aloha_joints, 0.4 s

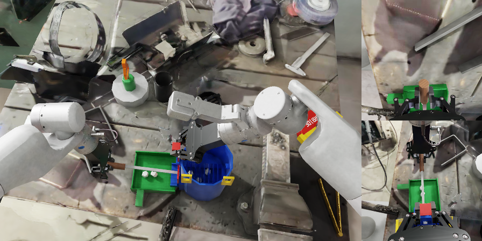R joints 90 17 -78 -74 50 42 57, 445 139 212, -8 70 -71, 99 11 0, 18. L joints -124 55 139 -89 140 -21 65, 429 320 75, 2 -18 -98, 100 10 0, 15. Camera 169 87 879, 46 7 -89, 16 -99 0
[-2.161, 0.964, 2.429, -1.549, 2.445, -0.359, 1.136, 0.22, 1.564, 0.305, -1.355, -1.298, 0.866, 0.739, 0.996, 0.25]

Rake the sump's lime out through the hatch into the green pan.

[-2.061, 0.951, 2.374, -1.558, 2.346, -0.333, 1.038, 0.00, 1.564, 0.305, -1.355, -1.298, 0.866, 0.739, 0.996, 0.00]
